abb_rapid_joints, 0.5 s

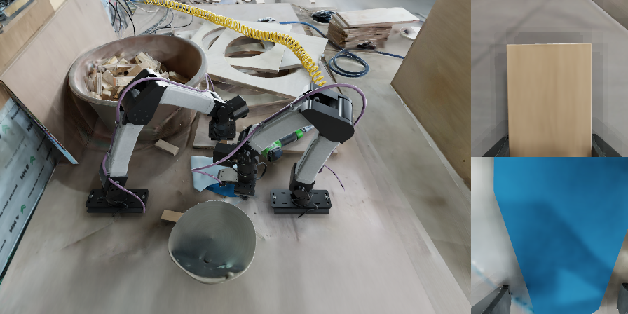R joints 77 82 34 -42 0 -6, 43 -126 13, 0 -1 -100, 99 -12 0, 52. L joints -58 123 86 -41 -19 -56, 281 -39 34, 38 0 -92, 0 -100 0, 35. Camera -442 -95 793, 63 1 -77, 1 -100 0
T_ROB_R: MoveAbsJ [76.9,82.3,33.8,-42.1,-0.2,-6.2], vmax, fine, tool0;
T_ROB_R: g_MoveTo 51.6;
T_ROB_L: MoveAbsJ [-58.0,122.8,86.4,-41.3,-19.0,-56.1], vmax, fine, tool0;
T_ROB_L: g_MoveTo 34.5;

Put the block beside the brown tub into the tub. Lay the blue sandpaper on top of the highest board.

T_ROB_R: MoveAbsJ [76.6,83.5,33.0,-39.7,-0.5,-6.5], vmax, fine, tool0;
T_ROB_R: g_MoveTo 0.0;
T_ROB_L: g_MoveTo 0.0;
